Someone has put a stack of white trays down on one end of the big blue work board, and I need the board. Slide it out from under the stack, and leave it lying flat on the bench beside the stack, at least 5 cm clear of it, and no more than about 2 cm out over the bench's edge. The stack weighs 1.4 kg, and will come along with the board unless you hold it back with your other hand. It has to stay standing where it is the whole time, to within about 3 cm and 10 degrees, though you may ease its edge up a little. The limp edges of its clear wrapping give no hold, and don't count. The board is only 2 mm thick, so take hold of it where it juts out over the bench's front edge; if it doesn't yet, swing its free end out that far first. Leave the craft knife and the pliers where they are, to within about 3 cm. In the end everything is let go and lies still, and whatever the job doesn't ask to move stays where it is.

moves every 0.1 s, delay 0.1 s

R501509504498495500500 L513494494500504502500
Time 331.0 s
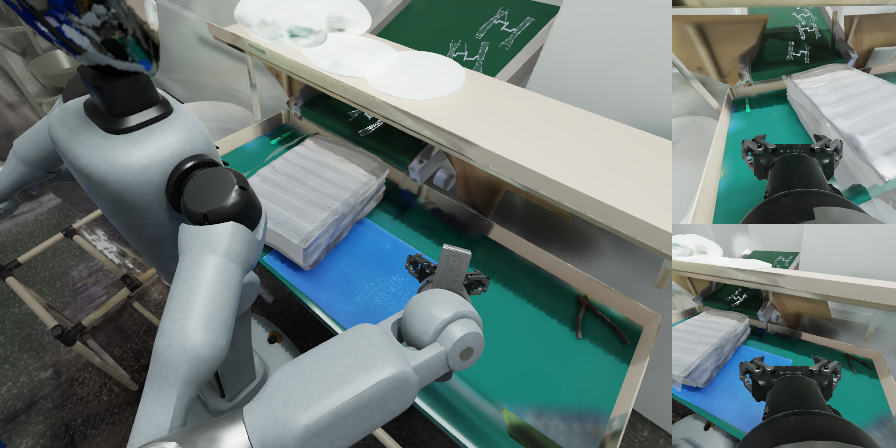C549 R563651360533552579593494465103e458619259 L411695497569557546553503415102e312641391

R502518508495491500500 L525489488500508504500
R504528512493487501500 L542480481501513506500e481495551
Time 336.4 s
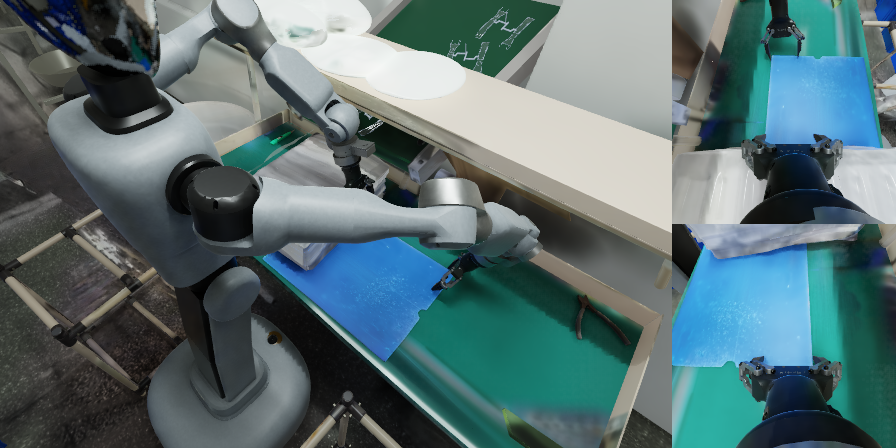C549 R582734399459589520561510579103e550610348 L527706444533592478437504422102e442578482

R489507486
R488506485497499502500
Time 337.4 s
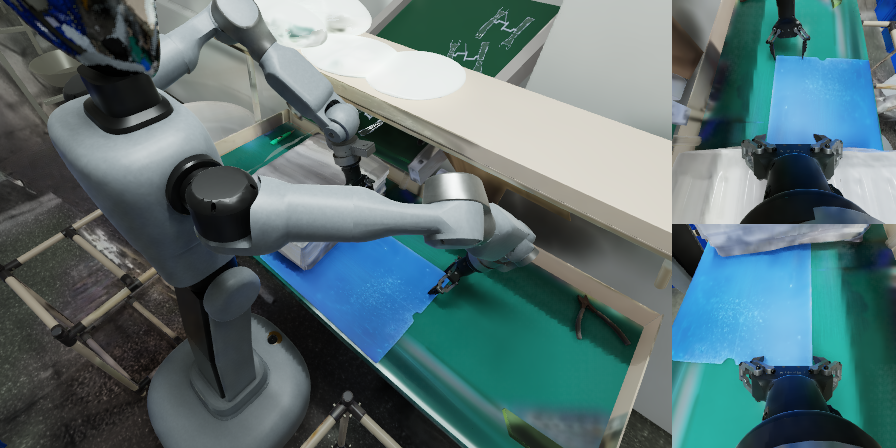C549 R579735396460589521561509579103e550605345 L527706444533592478437504422102e442578482

R487508482496499502500
R487507482496499502500
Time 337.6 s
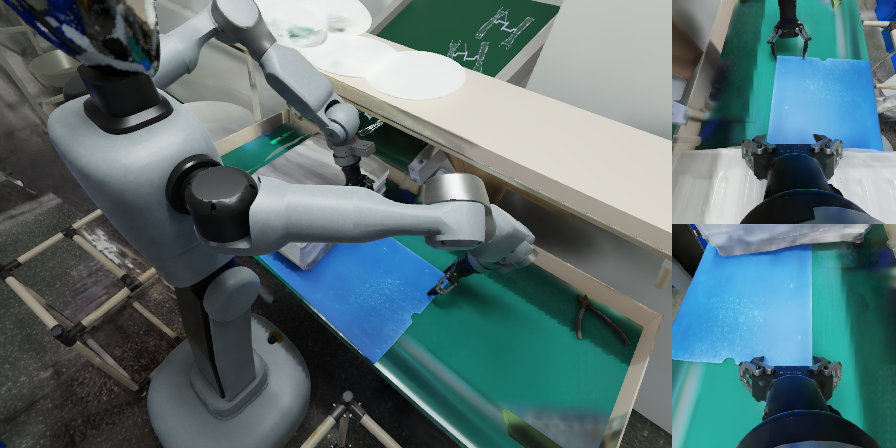C549 R578735395460589521561509579103e550604344 L527706444533592478437504422102e442578482

R486507481496499502500
R488508483497499502500e500496501
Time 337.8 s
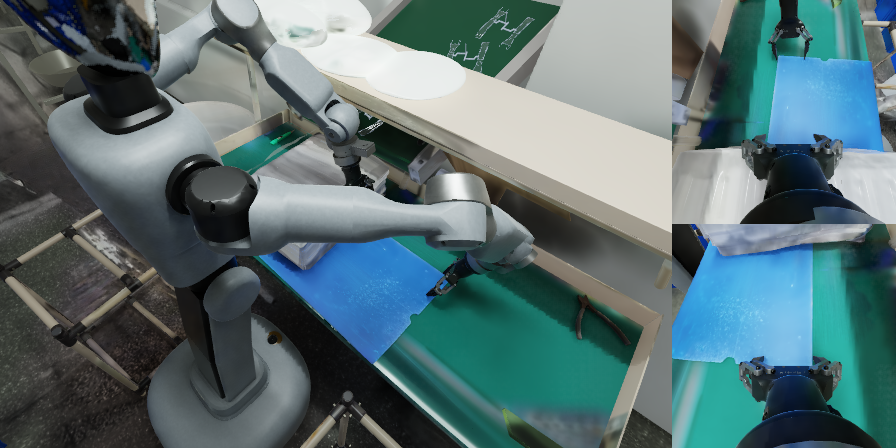C549 R577735394460589521561509579103e550604344 L527706444533592478437504422102e442578482

R488508484497499502500e500497503
R488507483496498502500
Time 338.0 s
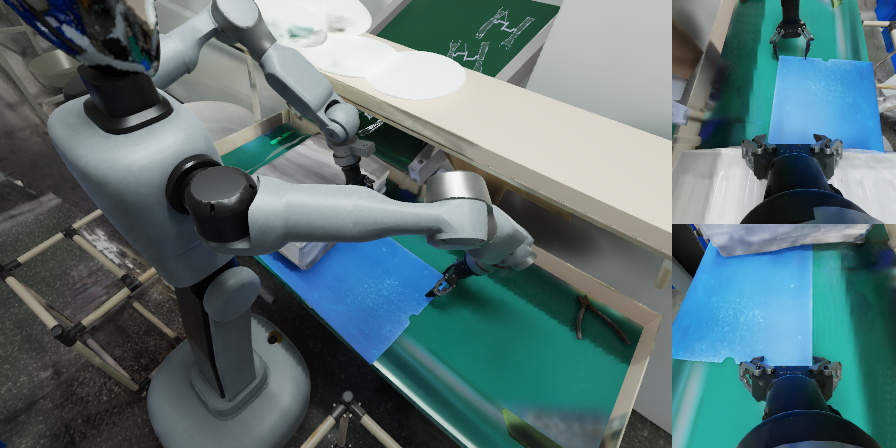C549 R577735394460589522561509578103e550603344 L527706444533592478437504422102e442578482

R488507483496498502500
R488508483496498502500
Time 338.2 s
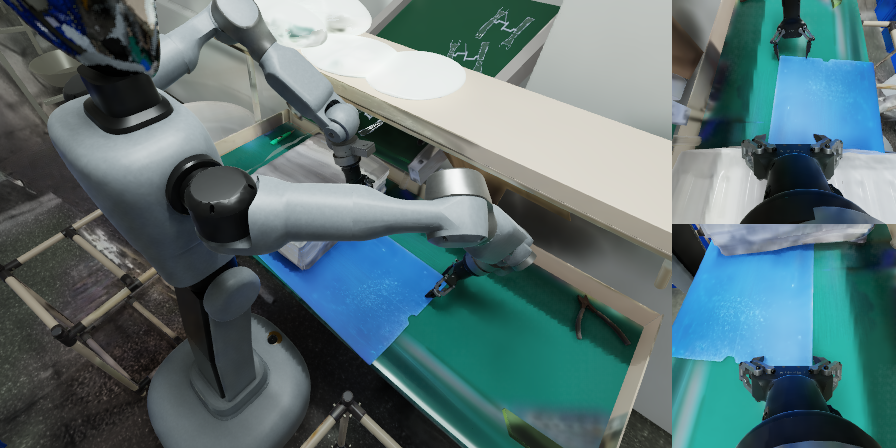C549 R576735393460589521561509579103e550602344 L527706444533592478437504422102e442578482

R487507483496499502500
R487507483497499502500
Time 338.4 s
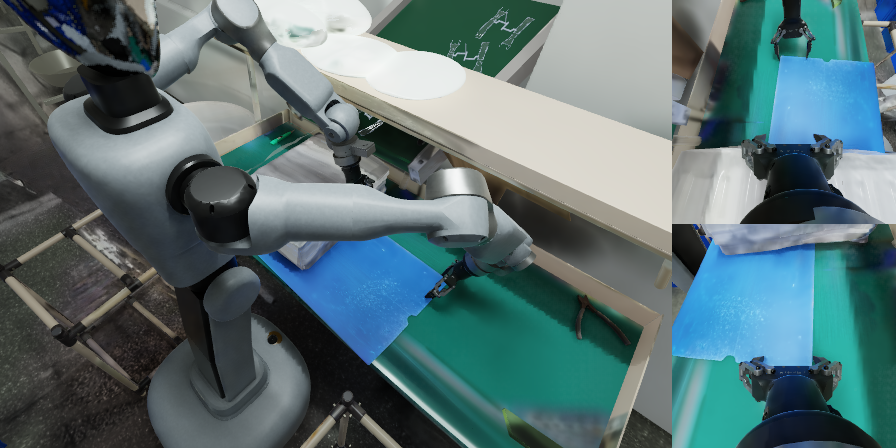C549 R576735393460589521561509579103e550601344 L527706444533592478437504422102e442578482

R487508482497499502500
R487508482496499502500
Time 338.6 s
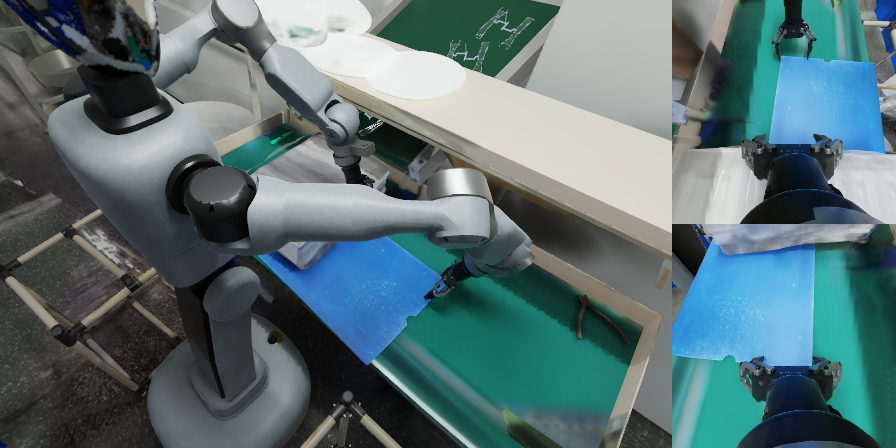C549 R575735393460589521561509579103e550601343 L527706444533592478437504422102e442578482

R487507482496499502500
R487507482496499502500
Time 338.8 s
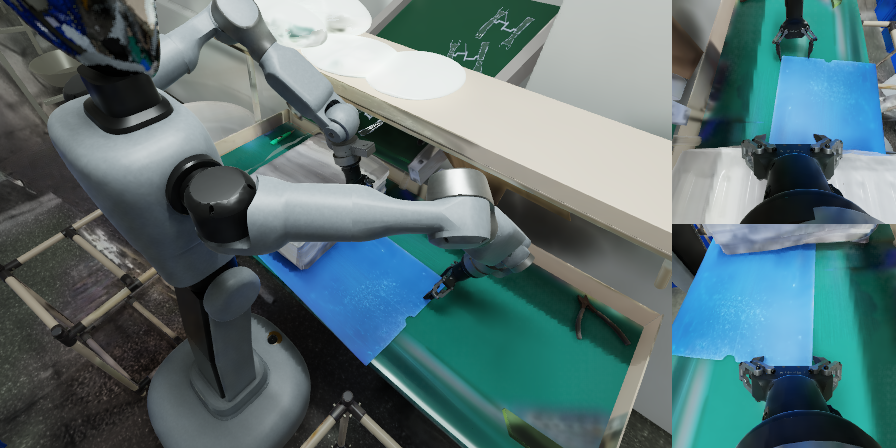C549 R575735392460589521561509579103e550600342 L527706444533592478437504422102e442578482

R486507481496498502500
R488508483497498502500
